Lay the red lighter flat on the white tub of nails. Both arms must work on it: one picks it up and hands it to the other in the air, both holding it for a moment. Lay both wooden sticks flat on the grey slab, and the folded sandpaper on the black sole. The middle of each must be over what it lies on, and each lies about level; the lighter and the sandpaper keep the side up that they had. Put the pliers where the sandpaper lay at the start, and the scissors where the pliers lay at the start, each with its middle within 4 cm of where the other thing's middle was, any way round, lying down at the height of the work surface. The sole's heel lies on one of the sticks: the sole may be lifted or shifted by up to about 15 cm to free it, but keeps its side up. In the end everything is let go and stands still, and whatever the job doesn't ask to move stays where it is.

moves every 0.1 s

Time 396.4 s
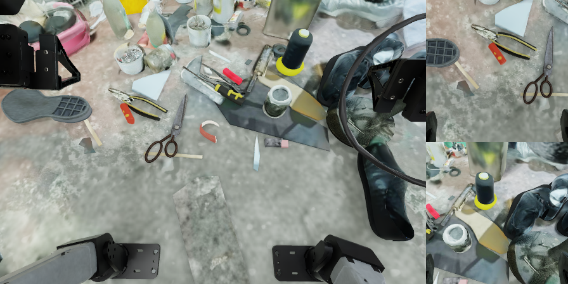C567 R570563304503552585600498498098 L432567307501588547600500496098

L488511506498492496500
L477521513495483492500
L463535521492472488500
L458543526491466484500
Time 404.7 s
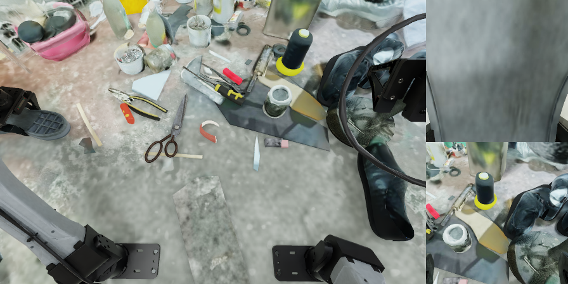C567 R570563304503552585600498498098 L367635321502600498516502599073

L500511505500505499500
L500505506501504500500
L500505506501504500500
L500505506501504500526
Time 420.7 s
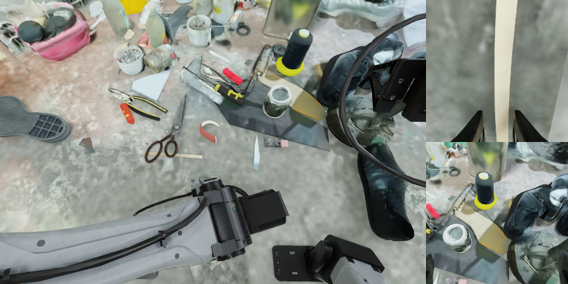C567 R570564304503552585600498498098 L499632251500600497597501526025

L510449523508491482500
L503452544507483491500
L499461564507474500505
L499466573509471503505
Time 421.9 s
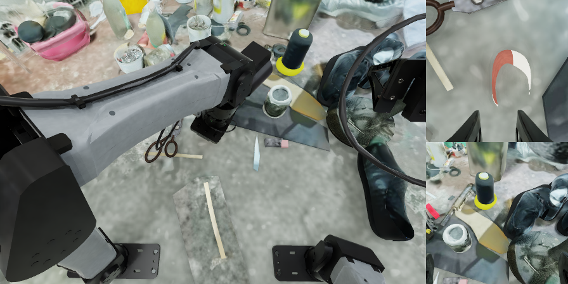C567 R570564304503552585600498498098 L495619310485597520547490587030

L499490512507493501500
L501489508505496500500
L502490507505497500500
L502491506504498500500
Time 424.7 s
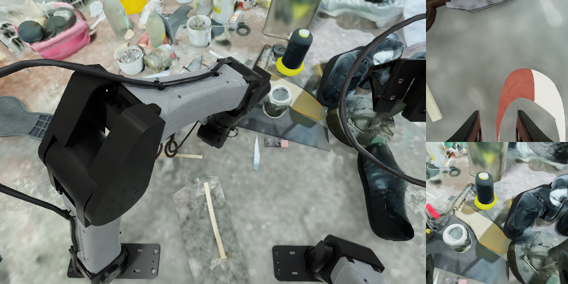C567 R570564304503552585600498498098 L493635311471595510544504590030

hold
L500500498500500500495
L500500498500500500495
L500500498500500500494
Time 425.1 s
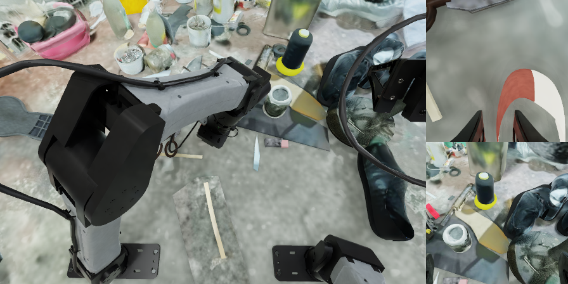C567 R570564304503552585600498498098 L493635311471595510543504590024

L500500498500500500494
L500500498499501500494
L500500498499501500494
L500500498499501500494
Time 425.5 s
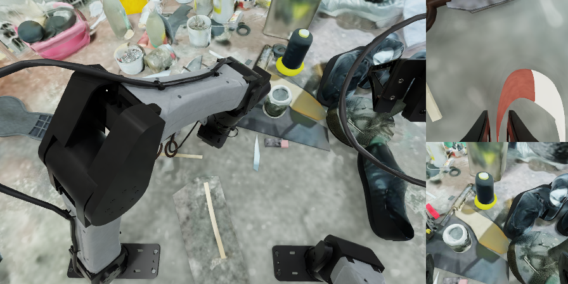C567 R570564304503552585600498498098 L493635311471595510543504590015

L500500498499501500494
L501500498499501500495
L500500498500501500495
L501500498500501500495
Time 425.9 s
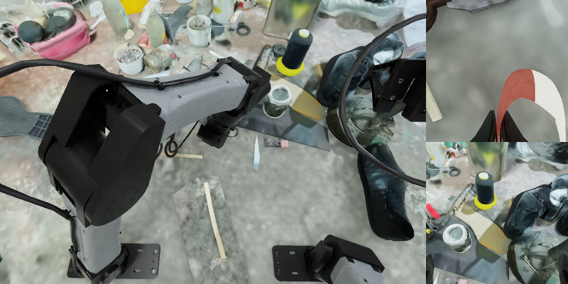C567 R570564304503552585600498498098 L493635311470595510543504590007

L500500498500501500495
hold
hold
hold
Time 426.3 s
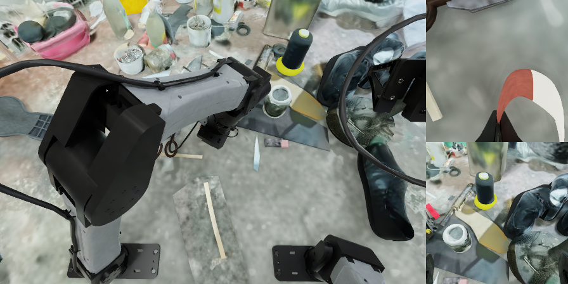C567 R570564304503552585600498498098 L493635311470595510543504590002

hold
L500500499499501500507
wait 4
L500496500501500499500
L500493501
L502476503505500495500
L504459505510500491500
L501438507514500487500
L495428507516500485500
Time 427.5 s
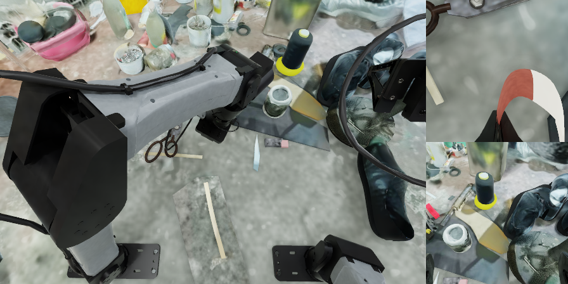C567 R570564304503552585600498498098 L495623312479596520544491589002

L467447506511502491500
L440471506505503498500
L421489507500503503500
L421494508499506504500
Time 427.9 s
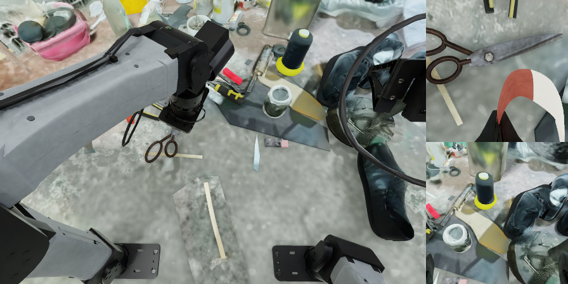C567 R570564304503552585600498498098 L476613314482595525542484589002

L423492507499508504500
L425491506499510503500
L426493505499510503500
L427495505498511503500
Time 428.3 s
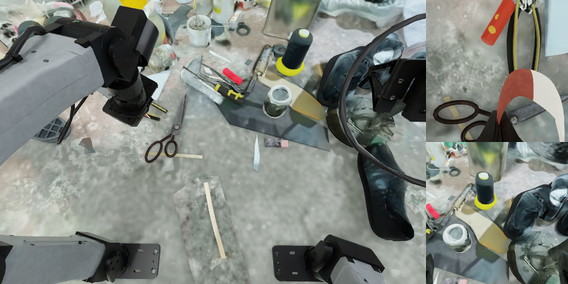C567 R570564304503552585600498498098 L449610317479595525545487589002

L427496505498512504500
L427497505498512504500
L428498505498512503500
L428498505498512503500
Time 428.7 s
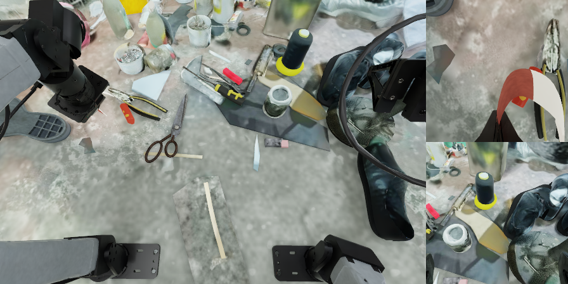C567 R570564304503552585600498498098 L422610318476594524548491587002

L429499507499513503500
L428500512499513503500
L427500514499512503500
L426500515500512503500
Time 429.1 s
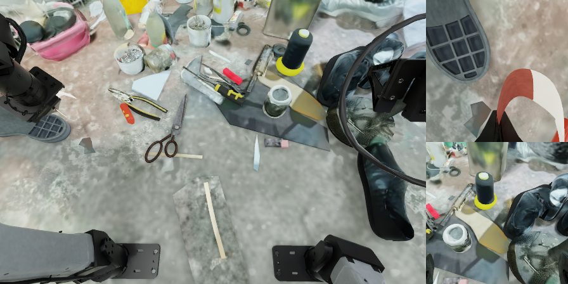C567 R570564304503552585600498498098 L397611319474594522553495584002

L426500515500512504500
L425500516501511504500
L424500516501511504500
L423501515501510504500
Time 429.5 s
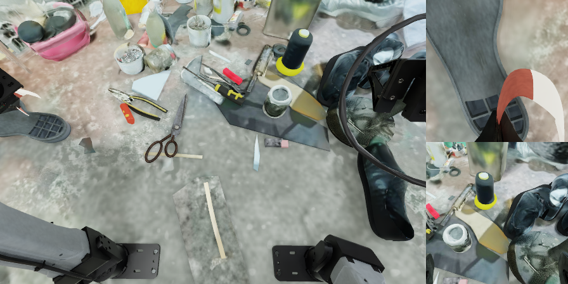C567 R570564304503552585600498498098 L371613322471593522558499581002

L423502514501510504500
L423503513500510503500
L429504511500509503500
L433504511501508503500
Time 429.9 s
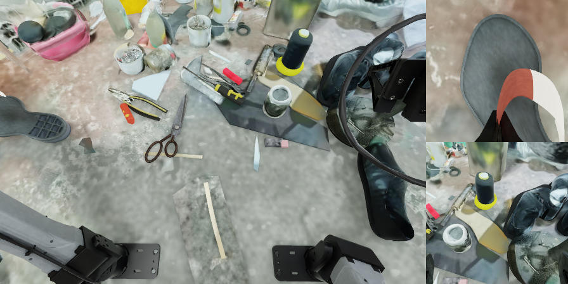C567 R570564304503552585600498498098 L345614325468592522563503578002

L458502508501507502500
L479500507502505501500
L494498505502504500500
L497497506503502500500
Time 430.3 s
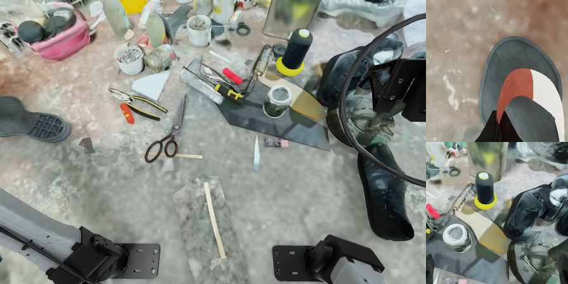C567 R570564304503552585600498498098 L338615325467592522566505575002

L498500505503502499500
L497500505503501499500
L497500504503501499500
L497500505503501499500
L498500505503501499500
L498500505503501499500
L497500504503501499500
L497500504503501499500
L498500505503501499500
L498500505503501499500
L498500505503501499500
L497500504503501499500
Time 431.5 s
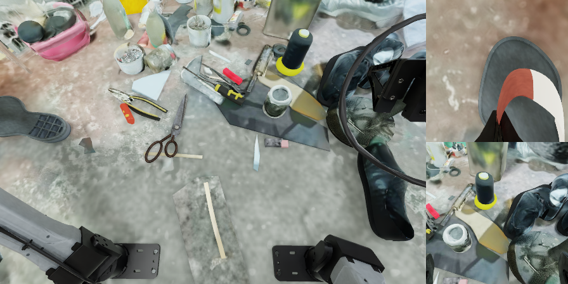C567 R570564304503552585600498498098 L338615326468592522566505575002

L497500505503501499500
L498500505
L497500504
L497500504
L497500504
L497500504
L497501504
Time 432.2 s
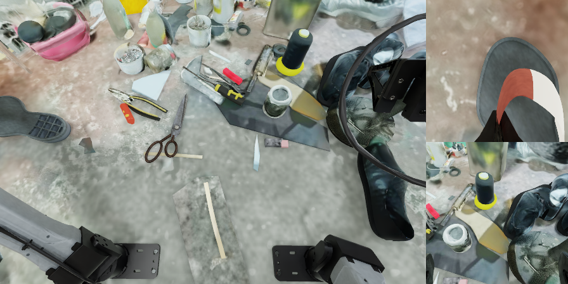C567 R570564304503552585600498498098 L338614326468592523567504574002

L497501504
L498501502
L498500502
L498500502
L491511504500500498500
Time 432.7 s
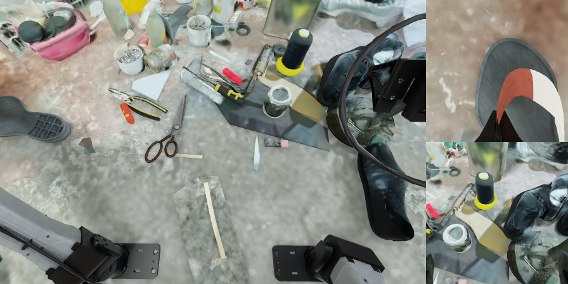C567 R570564304503552585600498498098 L338615327468592524567504574002

L485522507498500496500
L487535504496500494500
L492542499495499493500
L496533496497499494500
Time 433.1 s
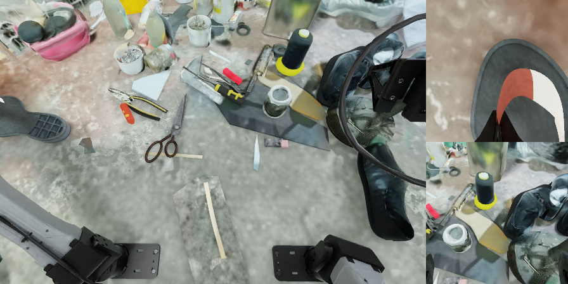C567 R570564304503552585600498498098 L335626328474595519567504574002

L497522497498499496500
L497515498
L498516498499499497500
L498513498
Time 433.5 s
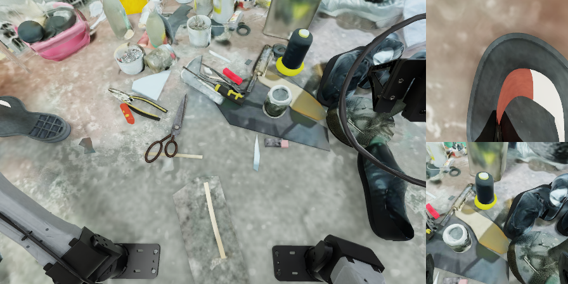C567 R570564304503552585600498498098 L335630328476596517567503574002

L498512498
L498508496499499498522
L498507496499499499522
L498507496500499499512
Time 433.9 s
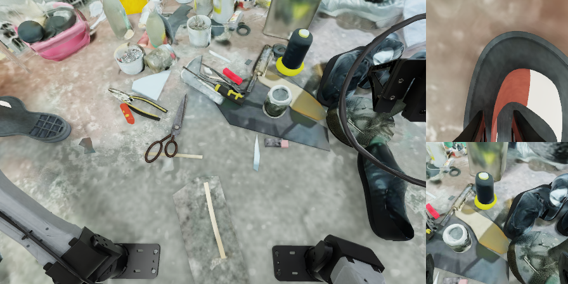C567 R570564304503552585600498498098 L336631328477596517568503574023

L498505496
L498505496
L499506495
L499506495
L499506495
L499506495
L499506495
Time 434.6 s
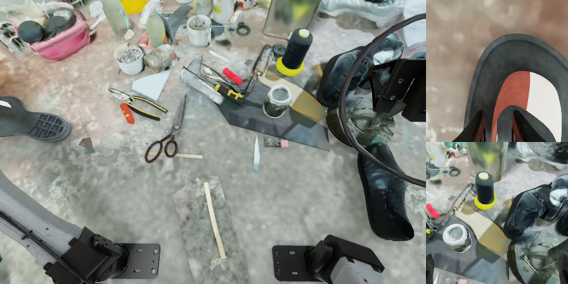C567 R570564304503552585600498498098 L335631329477596517567503574023

L499506495
L500505496
L500503498
hold
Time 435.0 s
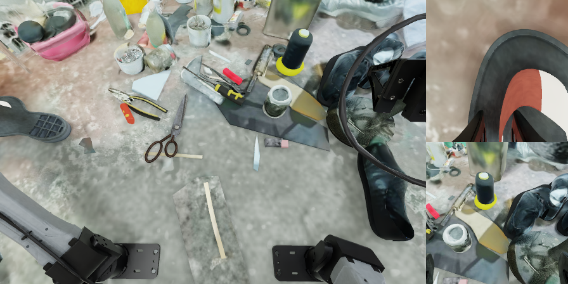C567 R570564304503552585600498498098 L335633327477596517567503574023

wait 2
L499497501
L498493501501500501500
L496477502503500504500
L495461503505500507500
L495440504508500510500
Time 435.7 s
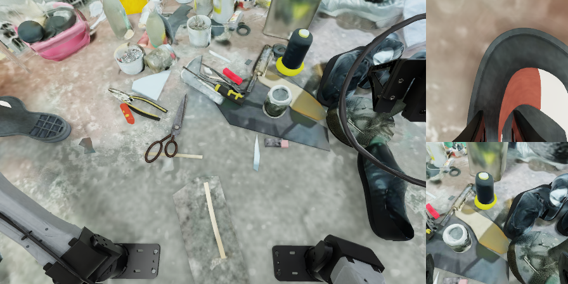C567 R570564304503552585600498498098 L335632327477596517567503574023

L495420505511500513500
L518419509510499510509
L542430512507499506509
L563454515503498500515
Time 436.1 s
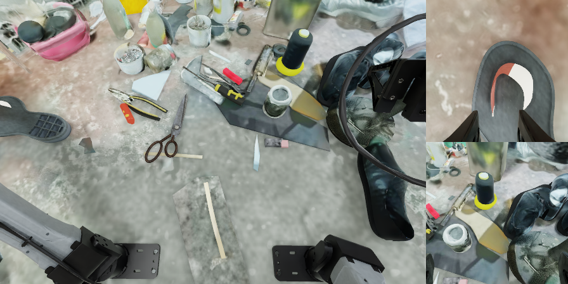C567 R570564304503552585600498498098 L340614329471593524567501574035

L575472519501498496511
L577483517499497494513
L573485513499495494508
L571485511500494495509
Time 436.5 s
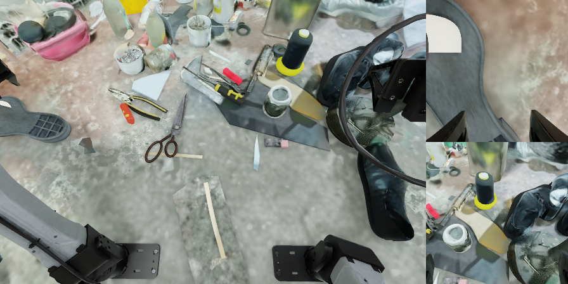C567 R570564304503552585600498498098 L366613336481596521568497573051

L571486511500493495506
L571490511500493495506
L570494511500493495500
L570499511499493495500
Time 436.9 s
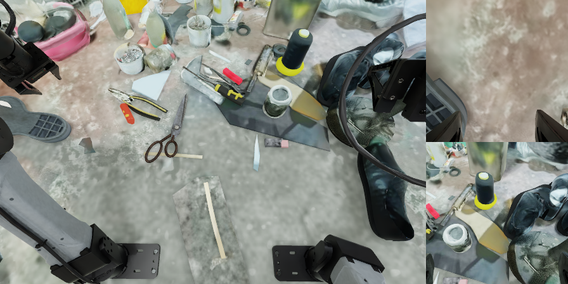C567 R570564304503552585600498498098 L390616341489598518567494574058

L569500511499493495500
L569502510500493495500
L569505510500493494500
L566505511500493494500
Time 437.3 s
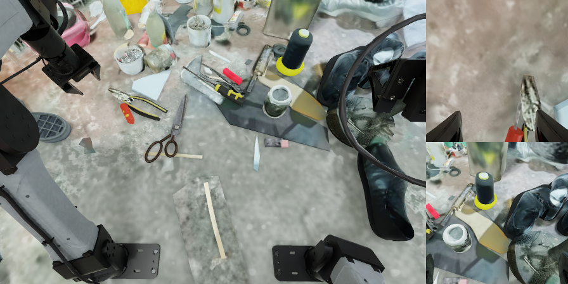C567 R570564304503552585600498498098 L413621345494599513565494576058

L564505513501494494500
L542504509501494495500
L521504503500495497500
L507504500499495499500
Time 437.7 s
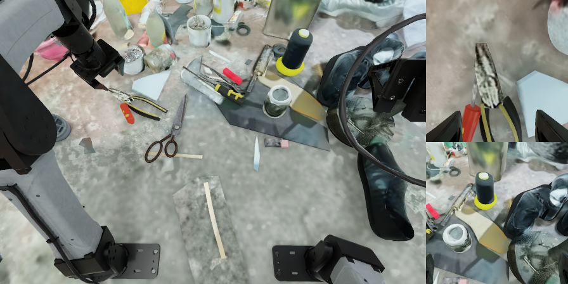C567 R570564304503552585600498498098 L426621348499599515563489577058

L502504499499497500500
L501504499
L501504499
L501503499
L501503499
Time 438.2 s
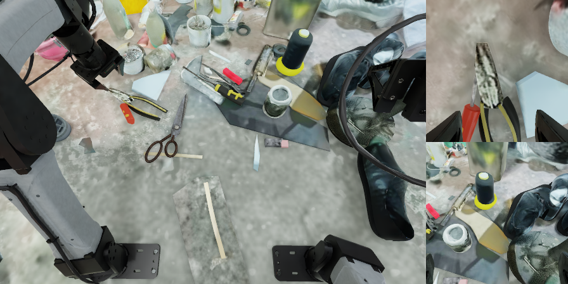C567 R570564304503552585600498498098 L426621348499599515561489578058

L501503499
L501503499
L501503499
L501503499
L501503499
L500503499
L500503499
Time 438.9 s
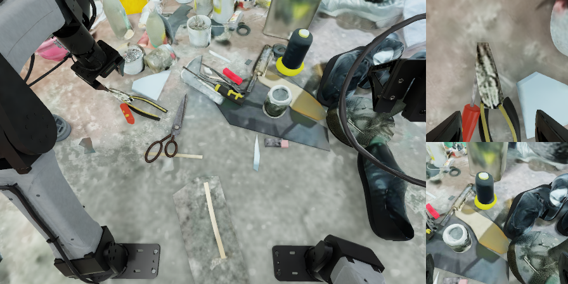C567 R570564304503552585600498498098 L427622347499599514561490579058

hold
hold
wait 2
L499514502496496499500
L498529503492492498500
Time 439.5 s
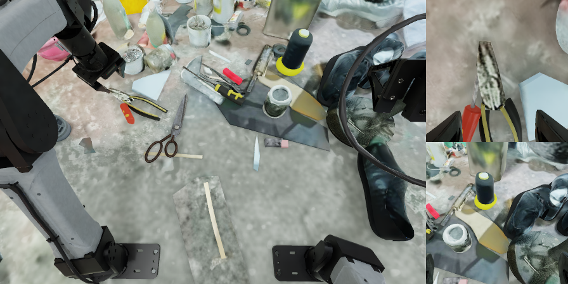C567 R570564304503552585600498498098 L427623347499599513560490579058

L497537503490491498500
L497531504492491499500
L498516504496493500500
L498507505498496500500
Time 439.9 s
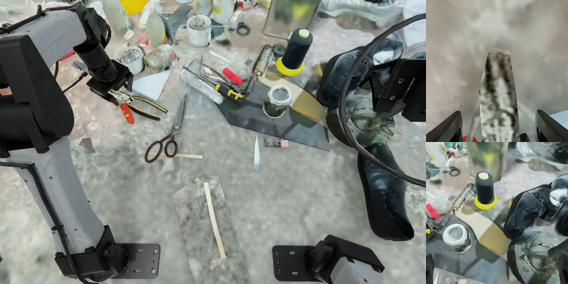C567 R570564304503552585600498498098 L427638346501600499553500585059

L497504504499498500500
L497505503499499500500
L498508501498499500500
L499513500496499500500
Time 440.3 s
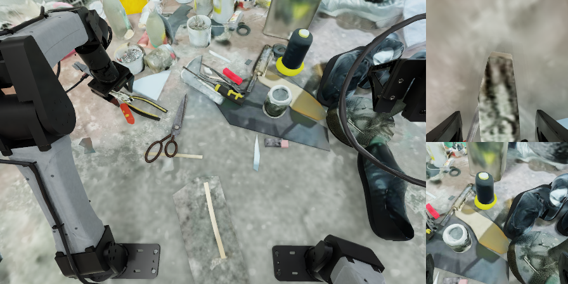C567 R570564304503552585600498498098 L427639346501600498552501585059

L499518498495499500500
L499524496494499500500
L499529494493499500500
L499534493491499499500
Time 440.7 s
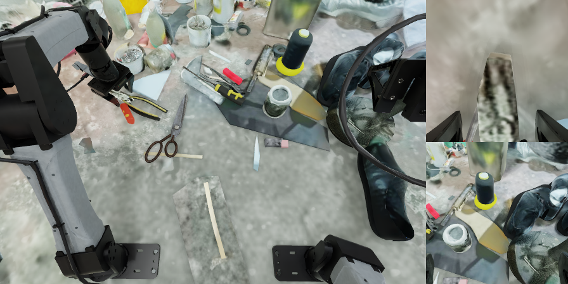C567 R570564304503552585600498498098 L427639346501600497552502585058

L499533492491499499500
L499533492492499499500
L499534491492499500500
L499534491492499500500
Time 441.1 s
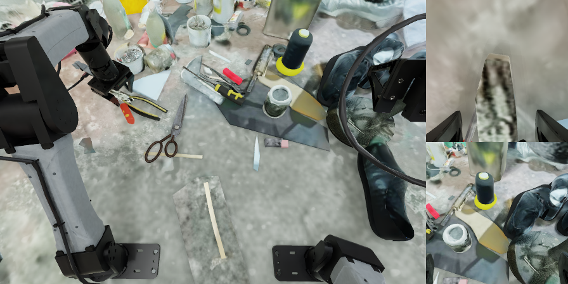C567 R570564304503552585600498498098 L427639346501600496552502585058

L499533491492499500460
L499533491492499500460
L498532487491499500461
L498531487491499500463
